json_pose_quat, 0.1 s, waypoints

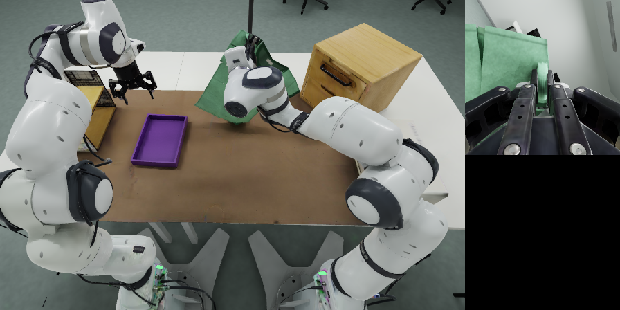R 687 -21 502, 99 -13 5, -10 -40 91, 12. L 506 379 367, -3 -3 -100, 33 -94 2, 89. Camera -165 16 1008, 56 2 -83, 3 -100 -1
{"right": {"position": [0.687, -0.021, 0.502], "rotation": [0.432, 0.601, 0.335, 0.583], "gripper": 0.012}, "left": {"position": [0.506, 0.379, 0.367], "rotation": [0.011, 0.986, 0.168, -0.016], "gripper": 0.089}}

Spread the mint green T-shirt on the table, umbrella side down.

{"right": {"position": [0.639, -0.015, 0.489], "rotation": [0.433, 0.595, 0.360, 0.574], "gripper": 0.000}}
